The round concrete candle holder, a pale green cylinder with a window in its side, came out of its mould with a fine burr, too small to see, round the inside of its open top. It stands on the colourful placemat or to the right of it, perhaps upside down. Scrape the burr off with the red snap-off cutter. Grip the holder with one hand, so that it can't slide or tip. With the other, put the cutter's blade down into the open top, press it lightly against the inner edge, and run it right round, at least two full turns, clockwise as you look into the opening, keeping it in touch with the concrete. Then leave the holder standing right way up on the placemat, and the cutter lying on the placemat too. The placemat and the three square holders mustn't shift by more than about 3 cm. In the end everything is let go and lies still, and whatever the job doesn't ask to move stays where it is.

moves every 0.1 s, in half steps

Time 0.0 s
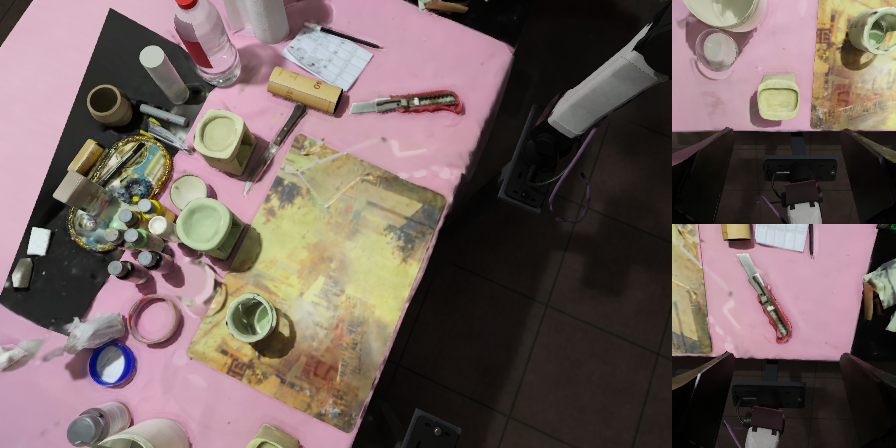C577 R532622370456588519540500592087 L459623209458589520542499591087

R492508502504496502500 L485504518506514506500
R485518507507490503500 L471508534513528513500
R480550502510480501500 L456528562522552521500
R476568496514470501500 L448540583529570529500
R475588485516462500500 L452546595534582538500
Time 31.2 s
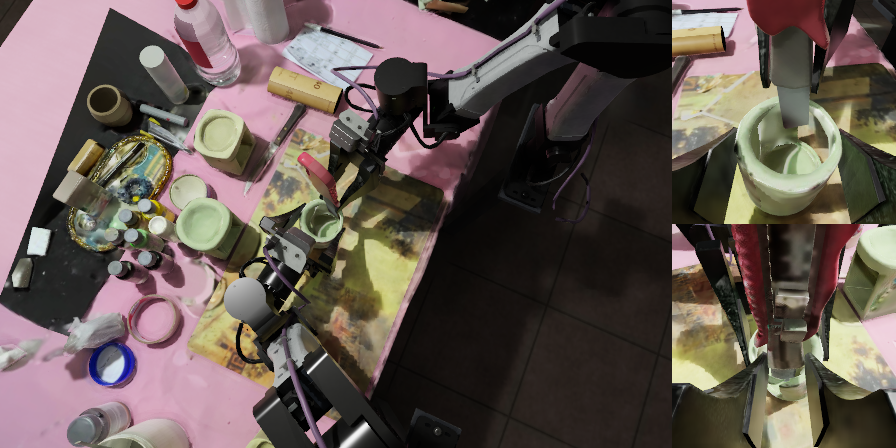C577 R493670300436513425425506565030 L491680298554502584584499446076

R497486495502502508490 L496500498
R496486498502502508490 L496500498
R496486498502502508490 L496500498
R496486498501502506490
R496486498501502506490
R496486500501502506490
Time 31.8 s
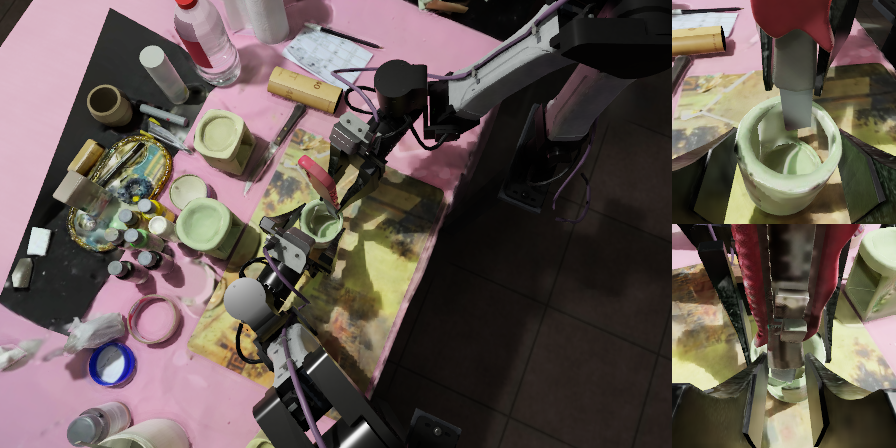C577 R493670299436513425425506565030 L491680298554502584584499446076

R497486502501502506490
R498486501
R498488501
R500492500
hold
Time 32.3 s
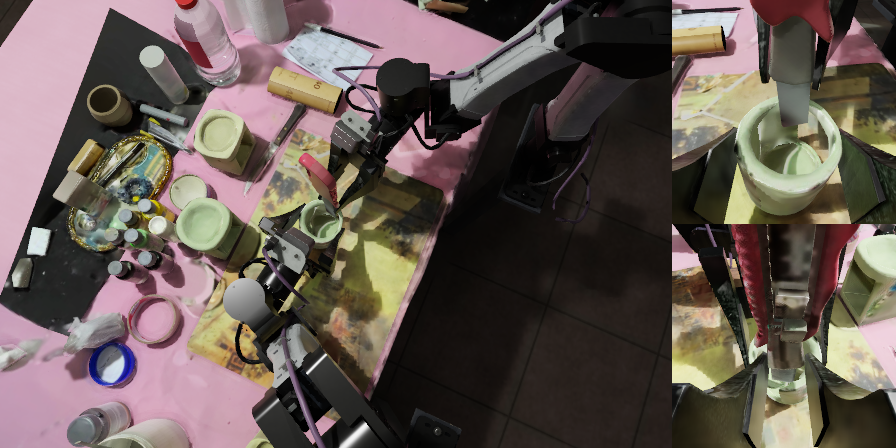C577 R492668299435512425425503566030 L491680298554502584584499446076

hold
hold
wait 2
R498496497498498501490
R494492494499498503490
R493476492500498504490
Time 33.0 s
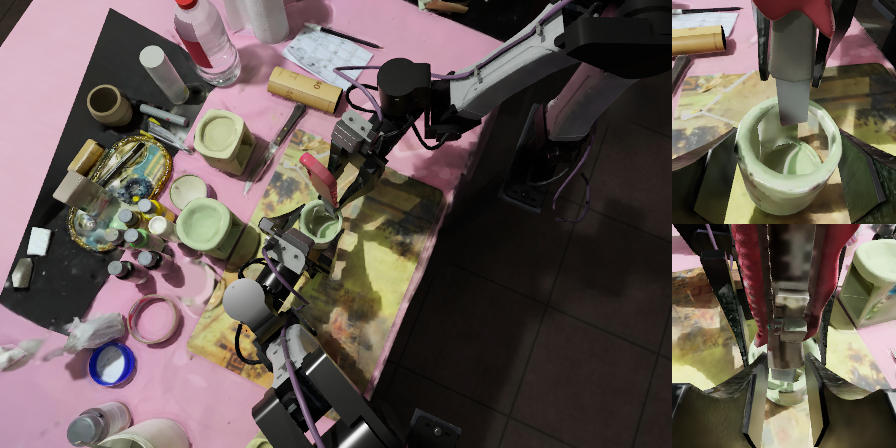C577 R492667299435511425425502566030 L491680298554502584584499446076

R491460494500500507490
R502454508505510497490
R519460524507522481490
R541500533513536448490
R555546541514546419490
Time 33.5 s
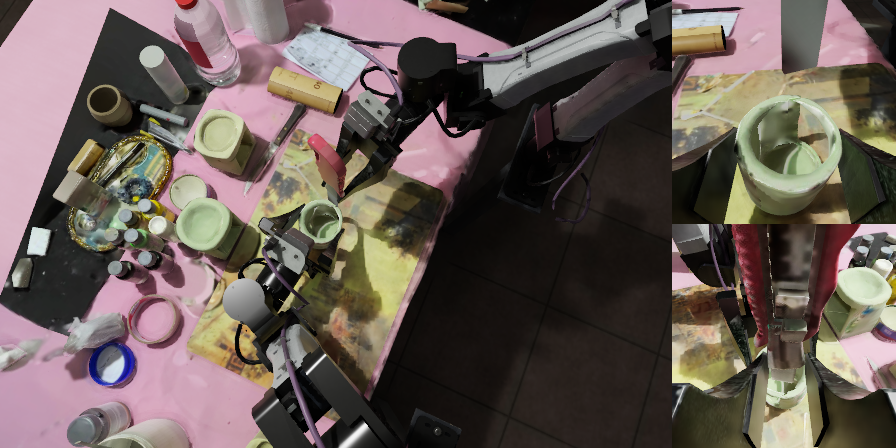C577 R495654301428513432431499573030 L491680298554502584584499446076

R561578543515552402490
R567594546515554393490
R574592544514556391490
R578580544513558394490
R582568542512558397490
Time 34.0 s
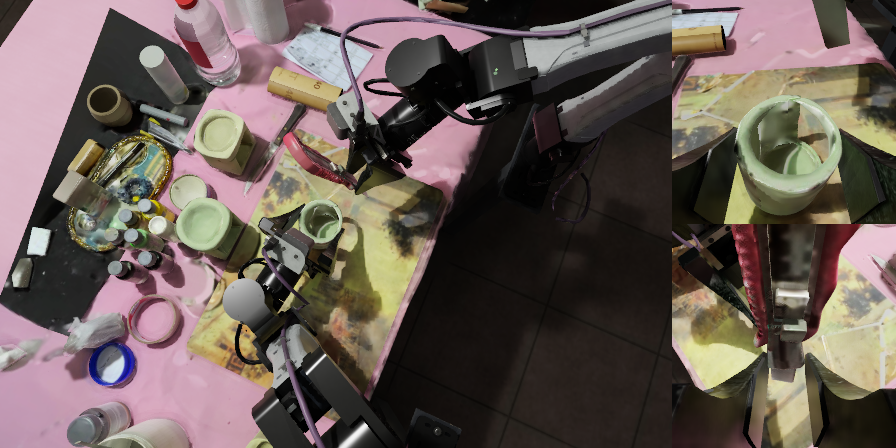C577 R502660306428554457460519590030 L491680298554502584584499446076

R584560542513558398490
R586564541512558397490
R589570539513558394490
R595568536513558394490
R596560535514556396490
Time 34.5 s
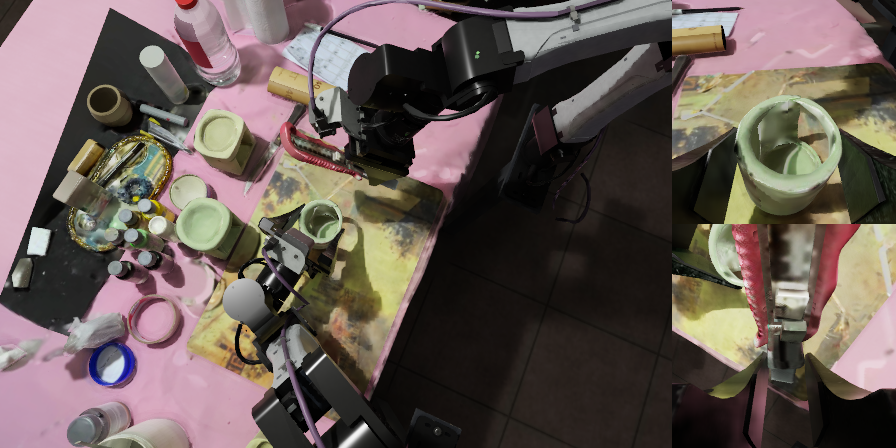C577 R509664311454586480500523597030 L491680298554502584584499446076

R587554531514556400490
R580550531513554406490
R561574524511548418490
R550596517508540432490
R543608509507528446490
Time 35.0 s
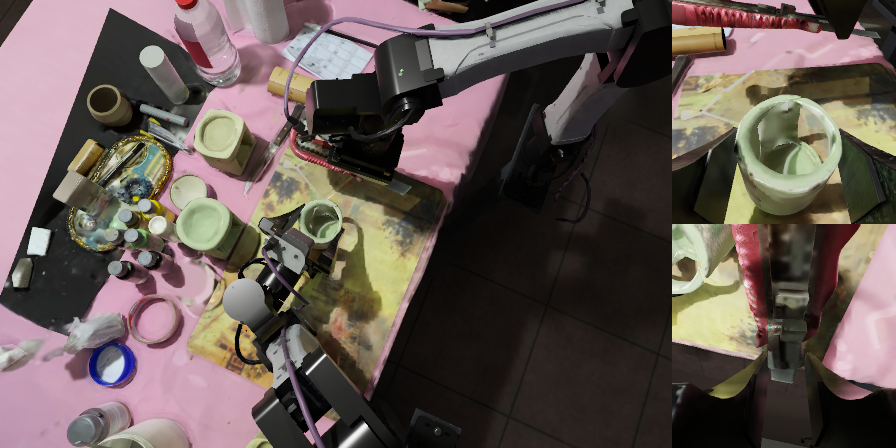C577 R513675313486599491530513595030 L491680298554502584584499446076

R536606506506518459490
R540598508508512463490
R542594507508508463490
R543584509507508461490
R547576511507508461490
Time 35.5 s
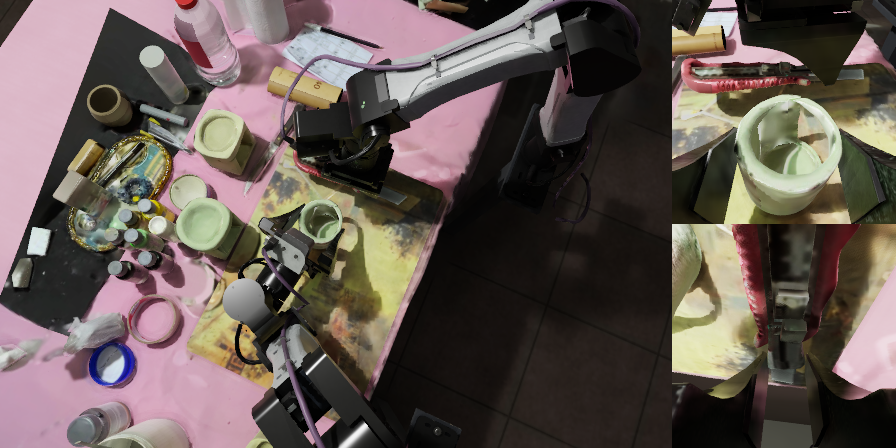C577 R512689313497600493534508594030 L491680298554502584584499446076

R548560510506508464490
R548546510505508466490
R546534510506508471490
R546528510507508473490
R546524510505508474490
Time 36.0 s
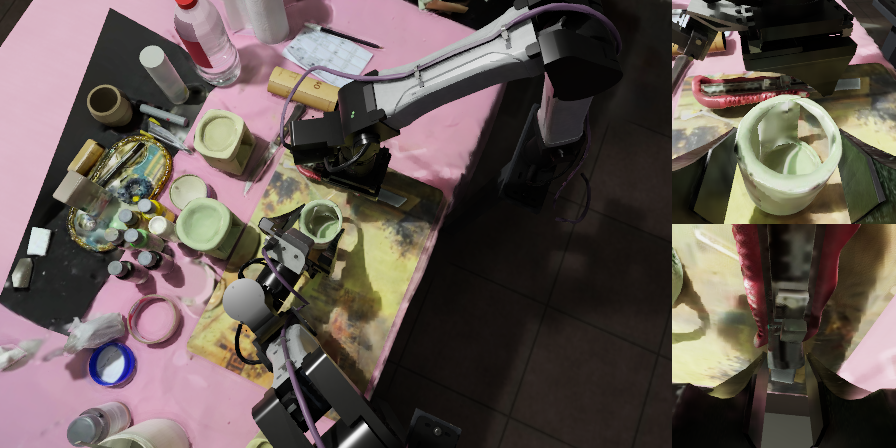C577 R513692313500600493534506594030 L491680298554502584584499446076

R546524510505508474490
R546524510505508474490
R546524510505508474490
R546520510505506474490
R542512507505504478490
R536504506503502482490
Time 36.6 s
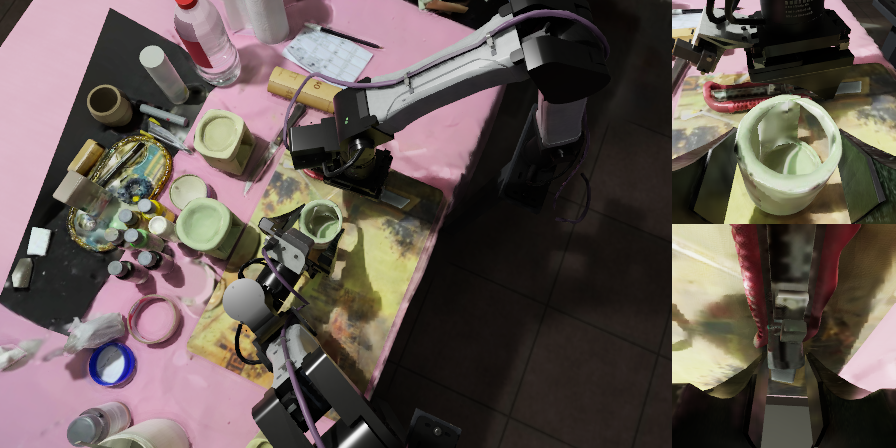C577 R515695313506600495537502593030 L491680298554502584584499446076

R528500504502502487490
R523500503501502490490
R517502501500500493490
R512502500
R506502499
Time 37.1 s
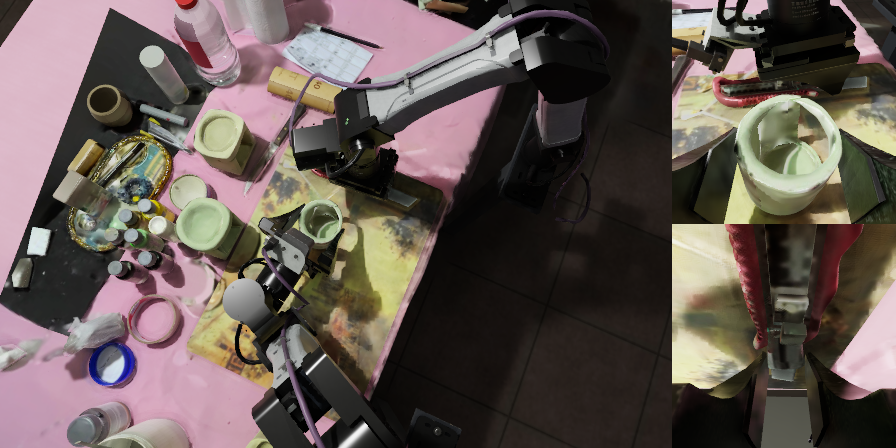C577 R518695314511599496537500593030 L491680298554502584584499446076

R502500499
hold
hold
R499500498500500500516 L500500500500500500514
R499500498500500500516 L500500500499500498512
R499500498500500500515 L500500500499500498511
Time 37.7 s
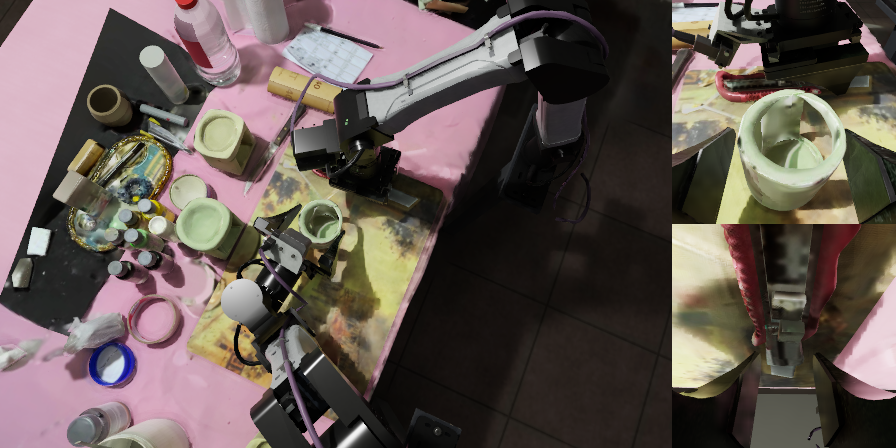C577 R519696314513599496537499593044 L490681297552503585585497448086

R495500499 L505494501
R493500500 L512488504505504504500
R493500500 L511488503505504504500
R493500500 L508488502505504504500
R495488499 L505488497504502502500
R495476499 L500488493
R493444500 L489486478503494501500
R492410498 L481484465503490501500
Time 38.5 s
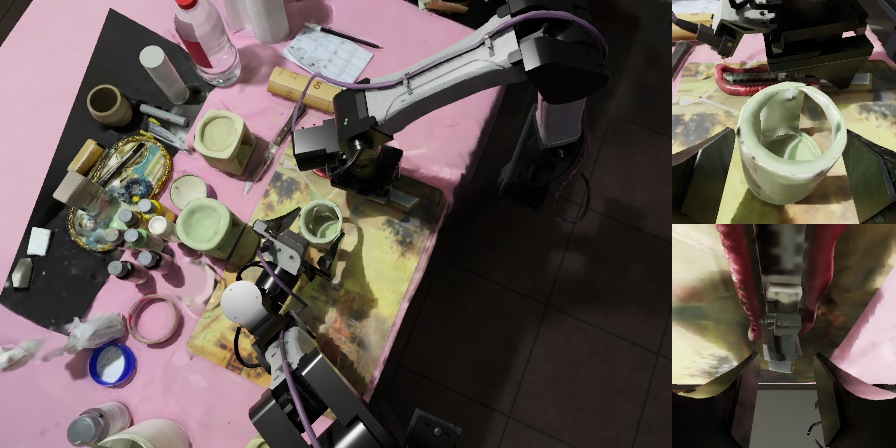C577 R520694314515599496537498593044 L490683296551504586586493449086

R487384498499500505500 L472472454504486502500
R492368498497500507500 L460452454508484509500
R500384500499500505500 L459426455514484515500
R507406500 L460414454516484518500
R512436500 L472428461515486517500
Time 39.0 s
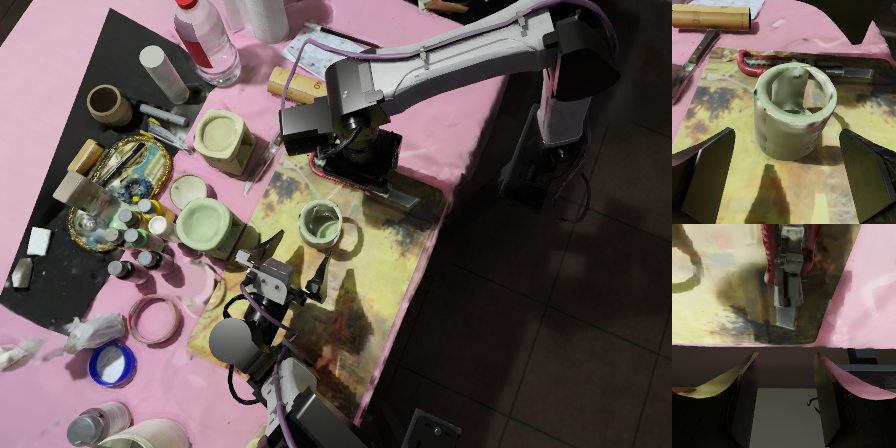C577 R517678314514599496537498593044 L483677286541503591591494459086

R510456501 L480442470511490514500
R503464501497500507500 L491460485509496511500
R497466499496500509500 L496468493508498509500
R495466499497500511500 L497474495508500509500
R495466499497500511500 L497474495508500509500
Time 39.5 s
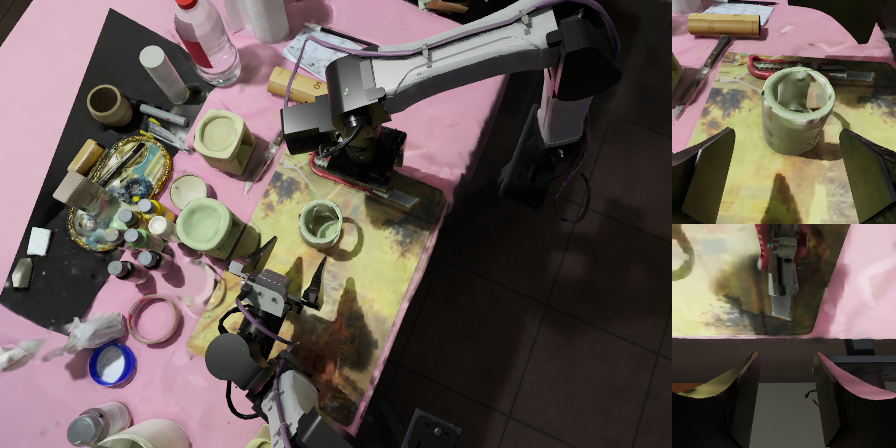C577 R519676314516599496537497593044 L481674284538503592592497462086

R493470500499500510500 L495474496508500509500
R493480500500500507500 L498474497508500509500
R496492500 L498476497505500509500
L501480497504500507500
L500490500
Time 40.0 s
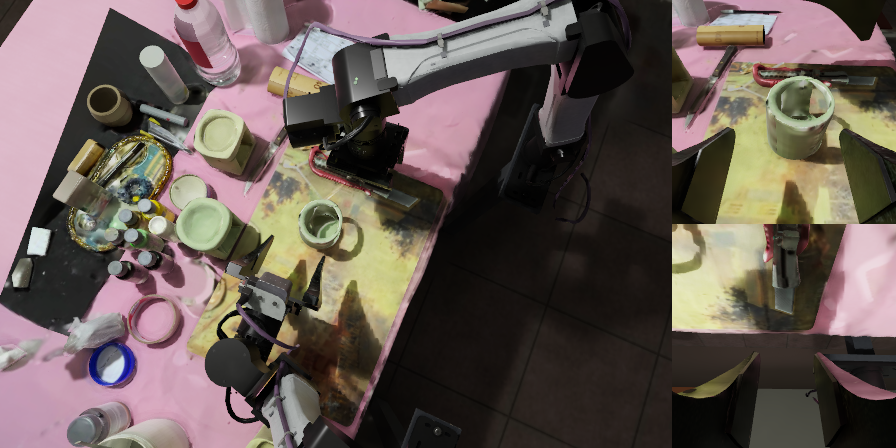C577 R518673314512599496537499593044 L481671283538501593593501462086

hold
L502508499
L502508499
L502508499
L500506500
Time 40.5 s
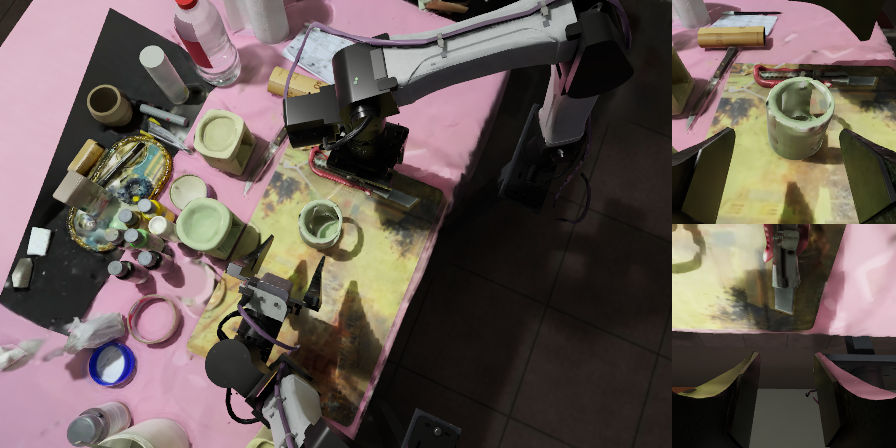C577 R518673314512599496537499593044 L481670283538501593593502462086

L500506500
L500506500
L500506500
L502506499
L500506500
L500504500
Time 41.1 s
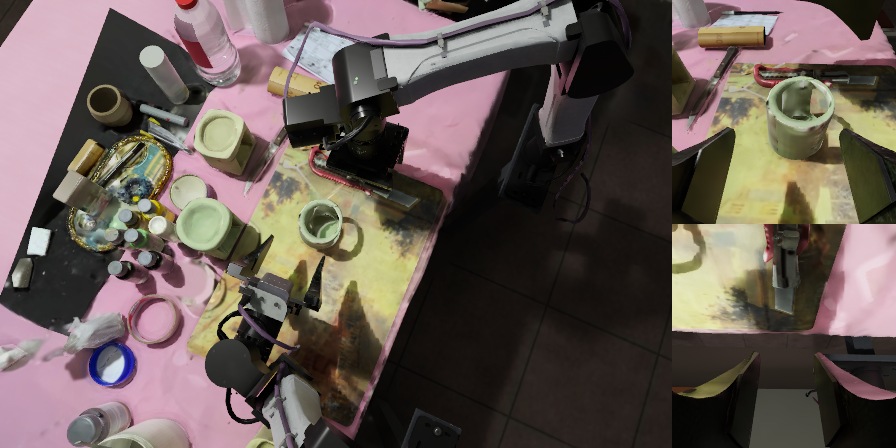C577 R518673314512599496537499593044 L481671283538501593593502462086

L500504500
hold
hold
hold
hold
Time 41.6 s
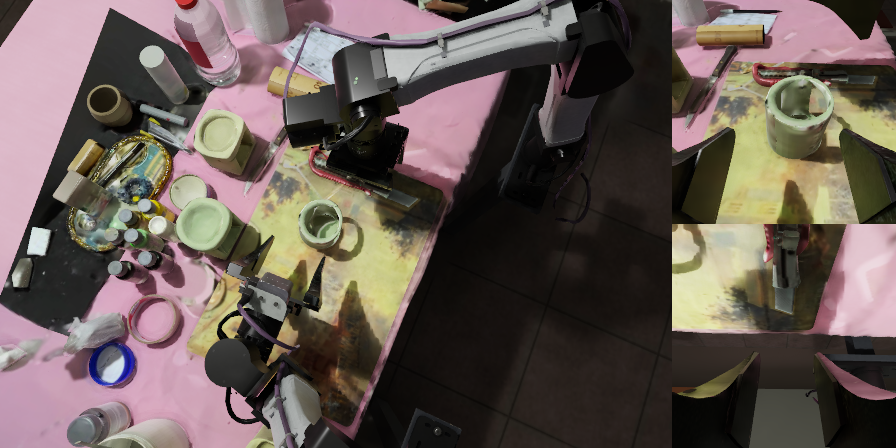C577 R518673314512599496537499593044 L481671283538502593593501462086

hold
hold
hold
hold
hold
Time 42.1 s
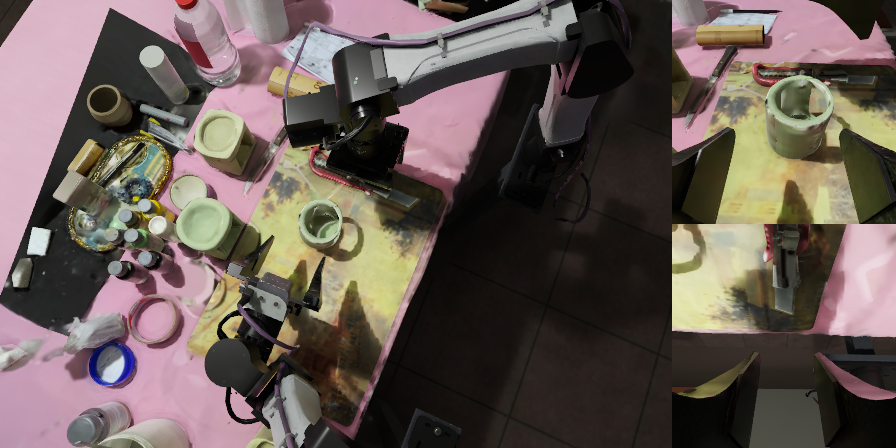C577 R518673314512599496537499593044 L481671283538502593593501462086

done
